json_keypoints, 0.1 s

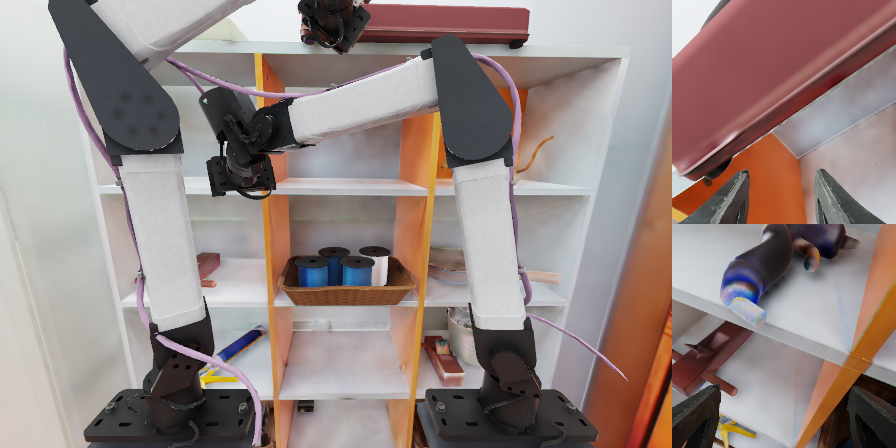R 291 210 614, 87 35 -35, 40 -91 7, 67. L 290 15 890, 100 1 -6, -3 -80 -61, 33. Camera -299 13 676, 97 -1 -24, -1 -100 1
{"right": {"points": [187.2, 167.7, 656.8, 274.0, 249.2, 611.1, 308.5, 170.1, 617.6]}, "left": {"points": [170.0, 14.1, 896.9, 288.9, -6.1, 873.5, 290.5, 36.3, 905.8]}}

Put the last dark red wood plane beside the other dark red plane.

{"right": {"points": [181.1, 130.0, 647.8, 266.5, 213.4, 602.6, 300.2, 133.3, 602.1]}, "left": {"points": [169.9, 14.2, 896.9, 288.9, -6.1, 873.5, 290.5, 36.5, 905.8]}}
